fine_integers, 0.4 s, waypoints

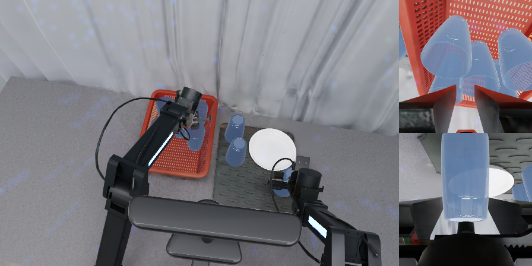R 394 -275 121, 70 -4 -71, 6 100 1, 62. L 537 101 173, 46 0 -89, -14 99 -7, 23. Camera 2 22 1048, 49 3 -87, 10 -100 2
39420,-27478,12080,763,23623,-226,6184,53713,10071,17278,-2034,26535,-447,2304

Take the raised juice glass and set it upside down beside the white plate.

39953,-27611,12649,913,23342,-241,2096,53363,10349,16469,-2159,26737,-307,2278
